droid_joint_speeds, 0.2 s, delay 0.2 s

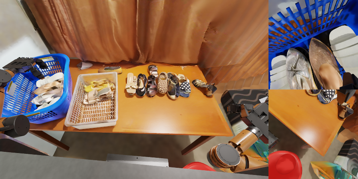R joints 85 -94 48 88 -100 -122 -71, 450 -541 252, 56 2 -83, -2 100 2, 150, tips -94 -46 167, -184 -207 115, -161 -231 111, -37 -90 43, -19 -109 35. L joints 66 71 -133 -73 -36 29 36, 706 785 178, 0 -18 -98, 74 66 -12, 102, tips -95 61 159, -141 169 148, -116 190 146, -37 90 43, -18 109 35. Torso joints 609. Base. Head 4 50. Camera 95 3 797, 64 6 -77, 8 -100 -1

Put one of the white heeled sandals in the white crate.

[0.00, 0.00, 0.00, 0.00, 0.00, 0.00, 0.00, 0.00, 0.000, 0.000, 0.000, 0.000, 0.000, 0.000, 0.000, 0.000, 0.000, 0.000, 0.000, 0.000, 0.000, 0.000, 0.000, 0.03, -0.02, -0.01, 0.26, -0.48, -0.17, 0.48, 0.33, 0.000, 0.000, 0.000, 0.000, 0.000, 0.000, 0.000, 0.000, 0.000, 0.000, 0.000, 0.000, 0.000, 0.000, 0.000, 0.000, 0.000, 0.000, 0.00, 0.00, 0.00]
